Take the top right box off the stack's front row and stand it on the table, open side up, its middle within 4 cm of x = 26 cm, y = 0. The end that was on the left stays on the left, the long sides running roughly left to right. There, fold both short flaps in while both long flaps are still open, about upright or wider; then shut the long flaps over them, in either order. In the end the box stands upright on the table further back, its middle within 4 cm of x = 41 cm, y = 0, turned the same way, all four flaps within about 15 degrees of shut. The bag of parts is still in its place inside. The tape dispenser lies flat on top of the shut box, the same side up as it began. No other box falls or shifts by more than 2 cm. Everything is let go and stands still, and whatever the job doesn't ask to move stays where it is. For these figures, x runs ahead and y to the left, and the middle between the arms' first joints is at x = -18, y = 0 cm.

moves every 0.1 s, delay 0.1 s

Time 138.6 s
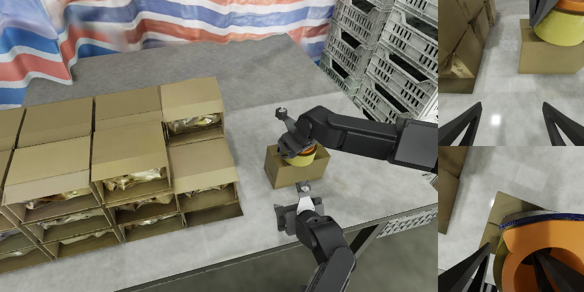C547 R551665399484596524582500557053e629609359 L545674361479553582597500525078e510652265

R496451502503498503500
R514462503502499502500
R530475501e535486512
R533484501e537487511
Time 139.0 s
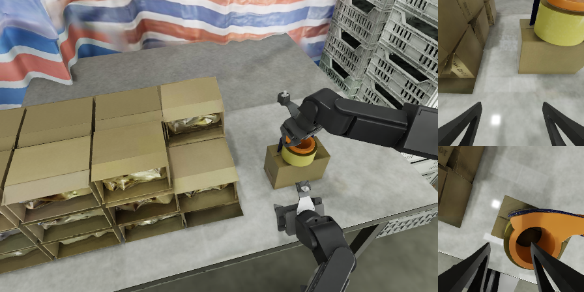C547 R552651398482596523582501558053e633603362 L545674361479553582597500525078e510652265

R534485500503499500500
R531484495502498501500
R532487492502497501500
R537490495e540486504
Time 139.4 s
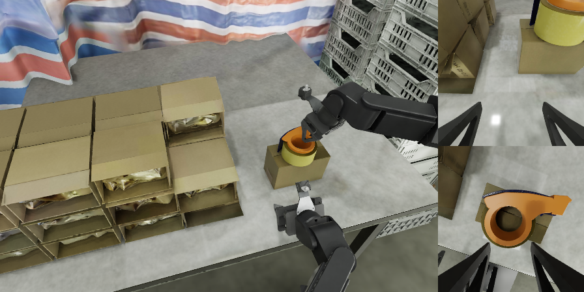C547 R566647398482595524582501557053e646600364 L545674361479553582597500525078e510652265

R537489494e540482504
R535487497503498499500
R520487498
R516492495
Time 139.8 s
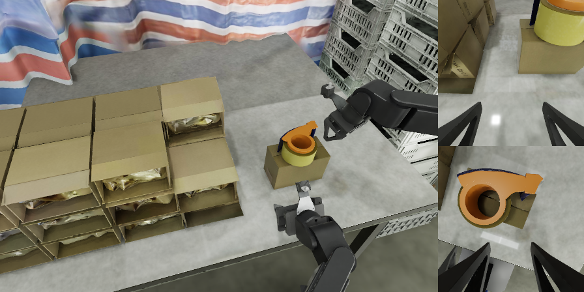C547 R579644397483595525582500557053e660596365 L545674361479553582597500525078e510652265

R516493495e519484501
R519493496e520481501
R520491502
R512492498
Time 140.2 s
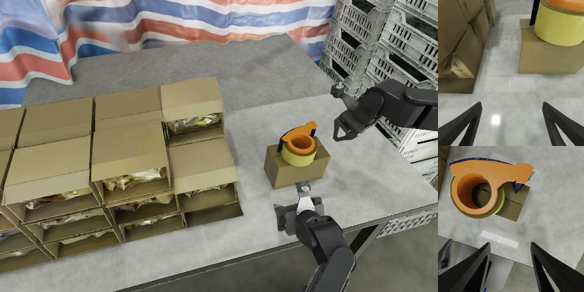C547 R585643396483595525582500557053e666592365 L545674361479553582597500525078e510652265

R509496496
R509496497e510487500
R510496497e511485501
R512493500
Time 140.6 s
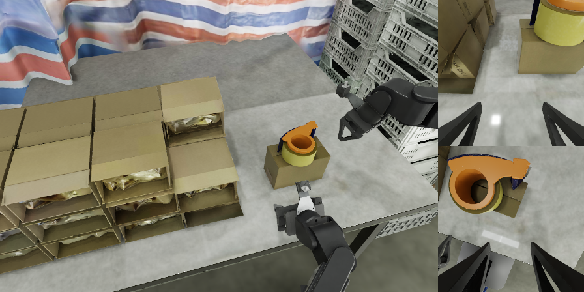C547 R588643395482595524582501558053e669590365 L545674361479553582597500525078e510652265

R510494499
R506497498
R504497498
R502497498
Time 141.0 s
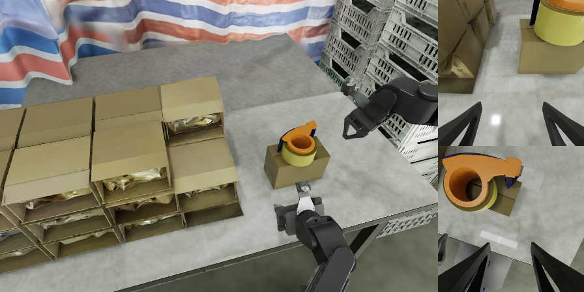C547 R590641395482595525582500557053e671588365 L545674361479553582597500525078e510652265

R502497498
R502497498
R502497498
R502498499
R501498500
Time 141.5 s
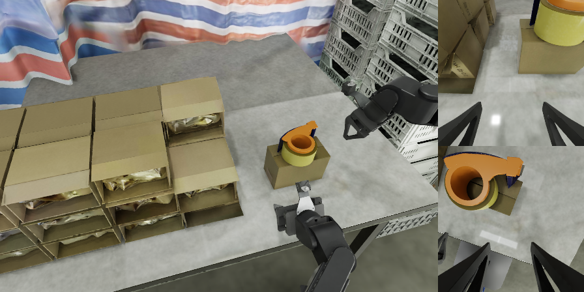C547 R590641395482595525582500558053e671588365 L545674361479553582597500525078e510652265

hold
hold
hold
hold
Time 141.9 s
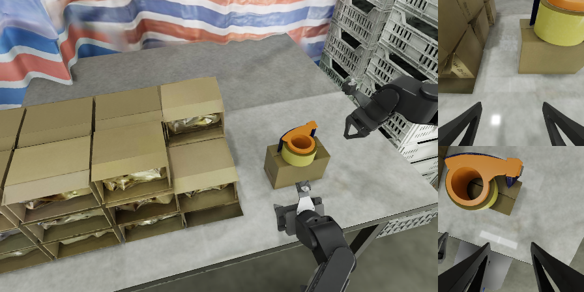C547 R591641395482595525581500558053e672587365 L545674361479553582597500525078e510652265

hold
hold
hold
hold
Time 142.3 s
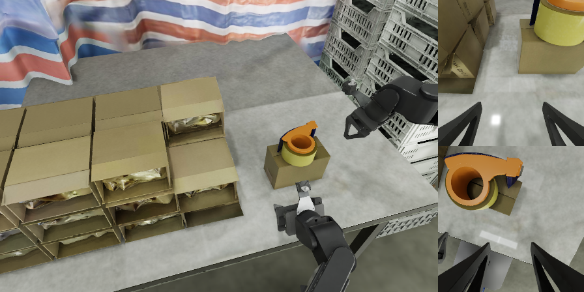C547 R591641395482595525581500558053e672587365 L545674361479553582597500525078e510652265

hold
hold
hold
hold
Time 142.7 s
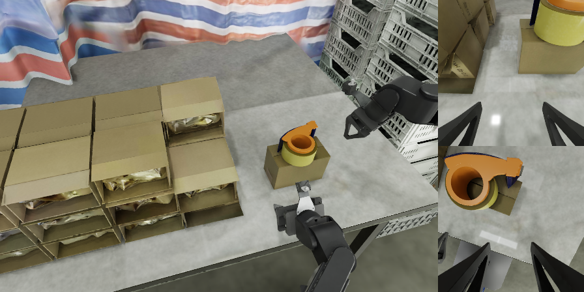C547 R591641395482595525581500558053e672587365 L545674361479553582597500525078e510652265

hold
hold
hold
hold
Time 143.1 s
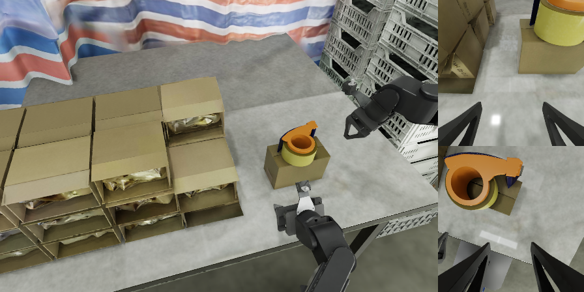C547 R591641395482595525581500558053e672587365 L545674361479553582597500525078e510652265

done
